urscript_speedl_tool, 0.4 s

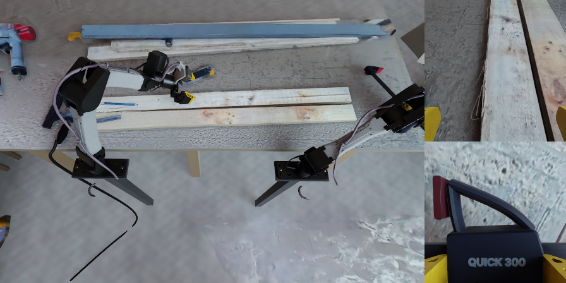R 850 830 474, 21 98 -3, 39 -11 -92, 69. L -66 837 602, 89 45 6, 7 -1 -100, 93. Camera 924, 2 92 39, 100 -2 0

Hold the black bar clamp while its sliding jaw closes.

speedl(in_tool([-0.020, 0.006, 0.022, -0.05, -0.10, -0.03]), a=5) # right
rq_move(177) # right
speedl(in_tool([0.000, 0.000, 0.000, 0.00, 0.00, 0.00]), a=5) # left
rq_move(0) # left
